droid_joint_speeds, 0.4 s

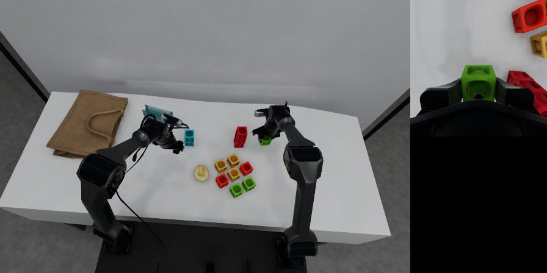R joints 2 132 -101 2 59 -7, 467 -247 114, 6 1 -100, -21 98 0, 44. L joints -21 104 -66 2 42 -1, 359 164 175, 24 -9 -97, 36 93 0, 66. Camera -121 2 1101, 50 2 -86, 7 -100 2

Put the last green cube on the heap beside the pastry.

[0.19, -0.39, 0.68, 0.02, -0.26, -0.20, 0.72, 0.00, 0.00, 0.00, 0.00, 0.00, 0.00, 0.33]
